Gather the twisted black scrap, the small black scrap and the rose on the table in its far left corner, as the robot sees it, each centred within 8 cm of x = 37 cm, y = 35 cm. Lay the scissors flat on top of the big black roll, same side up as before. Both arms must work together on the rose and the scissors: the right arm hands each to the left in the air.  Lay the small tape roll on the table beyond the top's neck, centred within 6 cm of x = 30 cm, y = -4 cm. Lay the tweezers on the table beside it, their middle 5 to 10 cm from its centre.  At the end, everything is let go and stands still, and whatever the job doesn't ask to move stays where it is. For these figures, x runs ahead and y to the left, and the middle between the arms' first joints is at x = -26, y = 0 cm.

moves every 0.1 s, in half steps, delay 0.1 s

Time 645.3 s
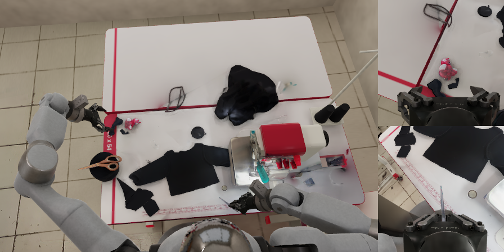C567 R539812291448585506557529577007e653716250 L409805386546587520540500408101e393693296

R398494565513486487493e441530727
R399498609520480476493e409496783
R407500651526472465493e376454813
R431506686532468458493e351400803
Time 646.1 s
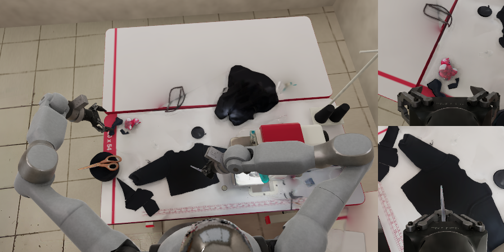C567 R512811331464592512542505591007e621705312 L409805386546587520540500408101e393693296

R490518654503486488494e405448554
R495518659503488490494
R497518663503488492494
R497520659501486492494
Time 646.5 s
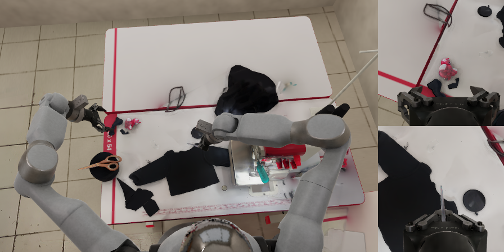C567 R509814360470595509531501595007e602696324 L409805386546587520540500408101e393693296

R497520659501486490494e381504539
R498528649501488490494e377526533
R499536641501490492494
R502552596502494496494
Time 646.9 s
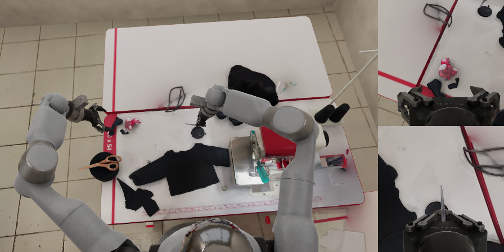C567 R508820388475597504519501598007e581699330 L409805386546587520540500408101e393693296

R502562558
R502552520
R501536506
R498516502500500498520
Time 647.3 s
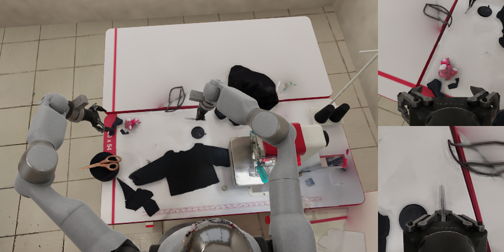C567 R508830398476597504518500598007e570710332 L409805386546587520540500408101e393693296

R498506500500500498520e502516500
R496500500500498500517e508512499
R496498498498500502506
hold
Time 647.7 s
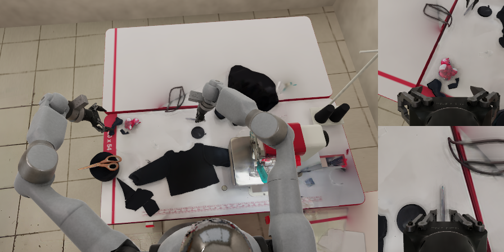C567 R508831398477597504517500598025e569712332 L409805386546587520540500408101e393693296

hold
hold
R504482500
R510462499
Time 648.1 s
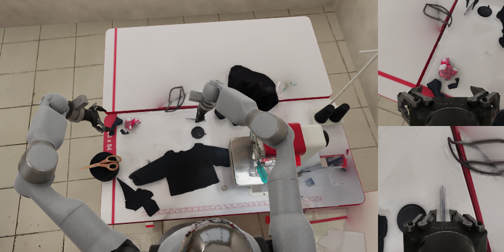C567 R508831398477597503517501598026e570711332 L409805386546587520540500408101e393693296

R522428498500500502524
R532406495500500502524
R540406494500500500540
R537416490500500500540
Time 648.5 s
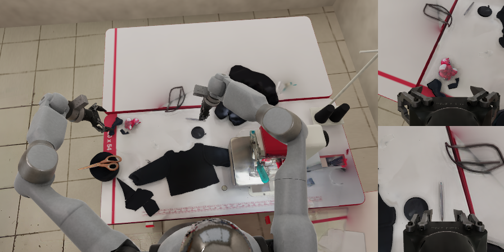C567 R514817398477597504518500598050e578702331 L409805386546587520540500408101e393693296

R529442489500500500540e543460487
R521458492500498500530e531474491
R507480491498498500517
R500492496500500500507
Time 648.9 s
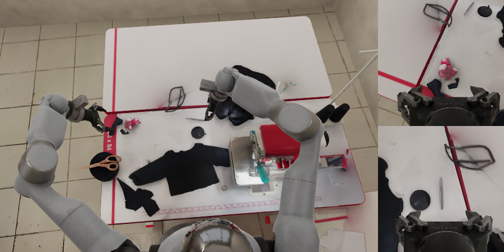C567 R519806397477597504518500598100e585693329 L409805386546587520540500408101e393693296

hold
hold
hold
hold
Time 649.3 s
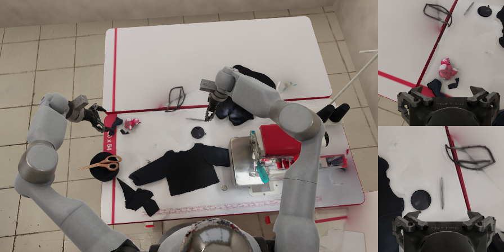C567 R519806396477597504518500598101e585693329 L409805386546587520540500408101e393693296

hold
hold
hold
hold
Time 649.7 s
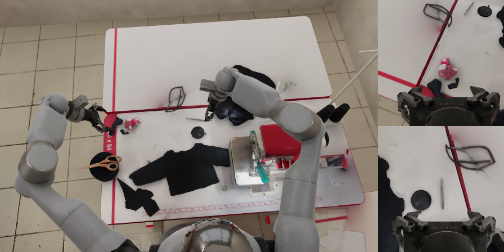C567 R519806396477597504518500598101e585693329 L409805386546587520540500408101e393693296

hold
hold
hold
hold
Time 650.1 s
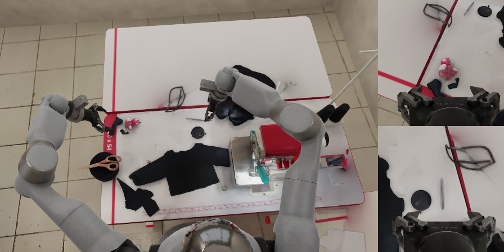C567 R519806396477597504518500598101e585693329 L409805386546587520540500408101e393693296

hold
hold
